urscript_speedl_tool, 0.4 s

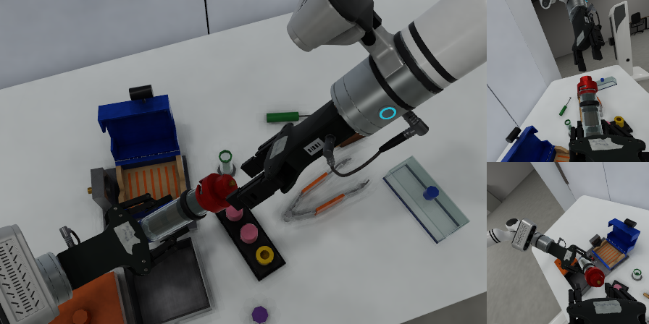R 5 434 168, -64 74 -20, 27 47 84, 44. L -94 531 155, 74 37 56, 48 29 -83, 34. Camera 679, 0 92 40, 100 0 0

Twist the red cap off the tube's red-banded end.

speedl(in_tool([-0.002, 0.000, -0.001, 0.00, 0.00, 0.00]), a=5) # right
rq_move(75) # right
speedl(in_tool([0.018, 0.030, -0.006, 0.01, 0.21, -0.09]), a=5) # left
rq_move(174) # left
